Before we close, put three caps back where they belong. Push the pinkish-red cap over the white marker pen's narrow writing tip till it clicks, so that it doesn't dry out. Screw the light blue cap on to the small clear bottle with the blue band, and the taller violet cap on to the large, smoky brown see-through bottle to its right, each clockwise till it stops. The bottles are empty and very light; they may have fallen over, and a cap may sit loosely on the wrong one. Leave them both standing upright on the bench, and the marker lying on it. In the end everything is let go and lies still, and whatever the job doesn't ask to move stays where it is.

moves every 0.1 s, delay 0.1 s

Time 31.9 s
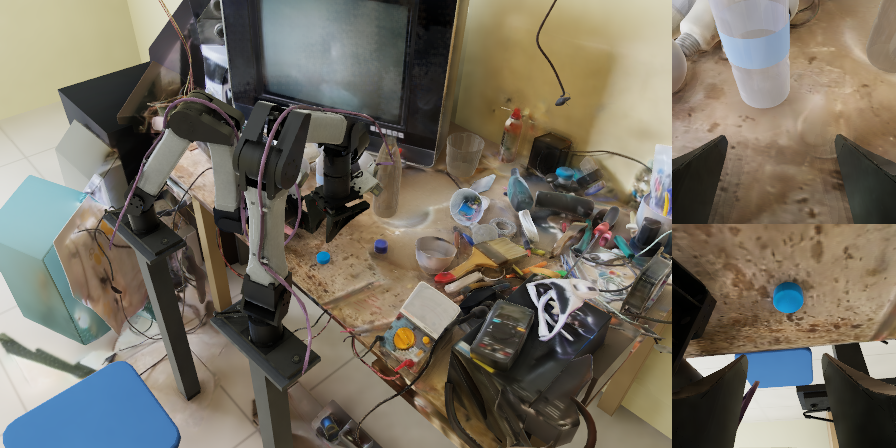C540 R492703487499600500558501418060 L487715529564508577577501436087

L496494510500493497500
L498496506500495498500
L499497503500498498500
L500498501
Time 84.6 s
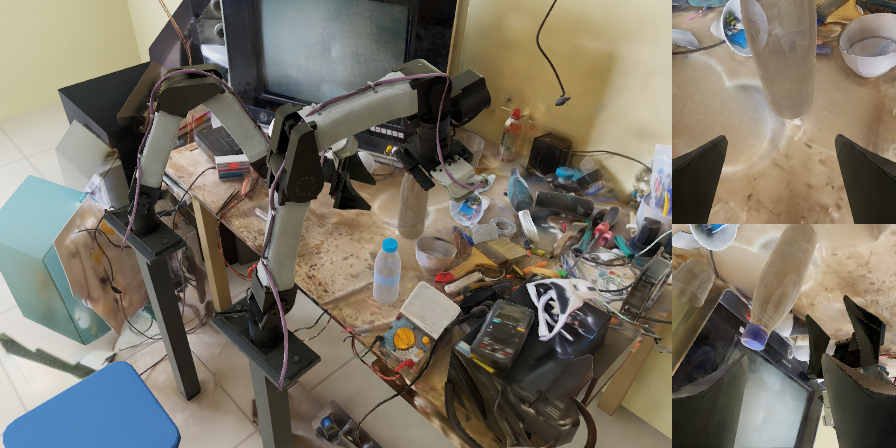C540 R543657484516592535417532455060 L522697514597517484482507402087

hold
hold
hold
hold
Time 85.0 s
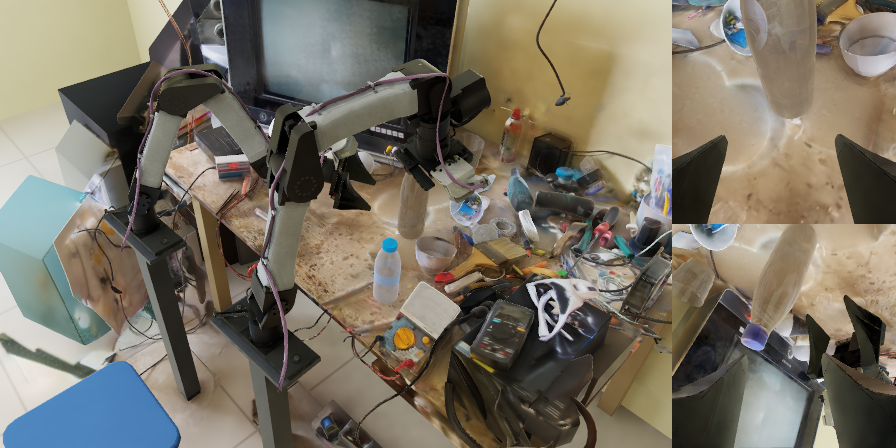C540 R543657484516592535417532455060 L522697514597517484482507402087

hold
hold
hold
hold
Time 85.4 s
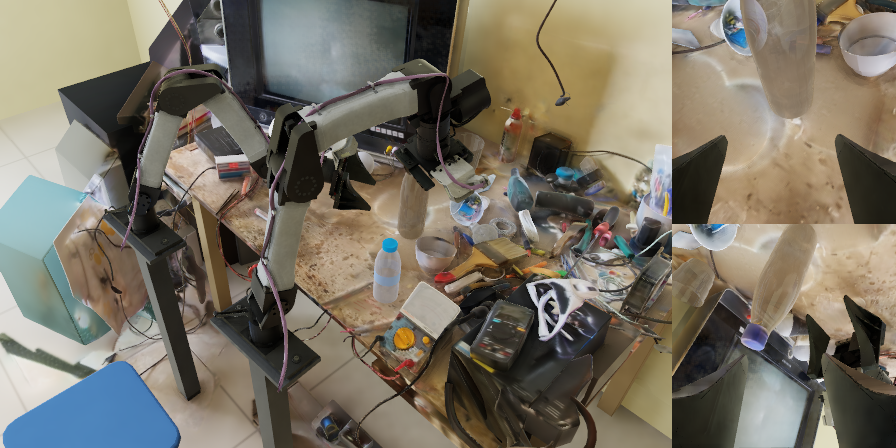C540 R543657484516592535417532455060 L522697514597517484482507402087

hold
hold
hold
hold
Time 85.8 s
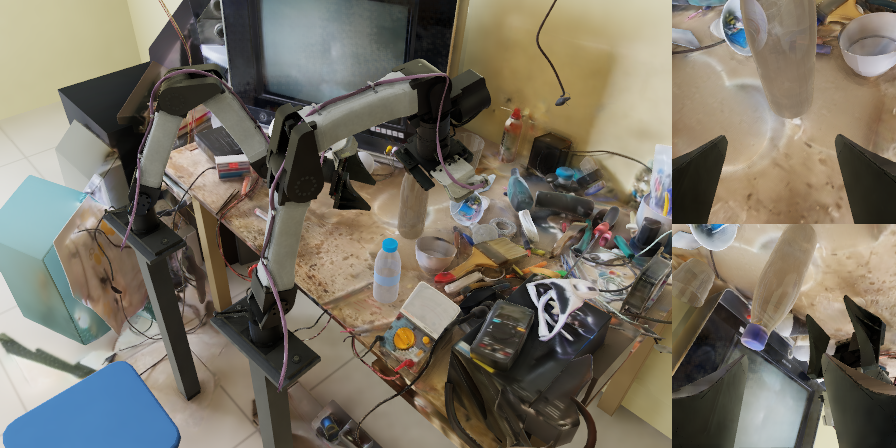C540 R543657484516592535417532455060 L522697514597517484482507402087

done
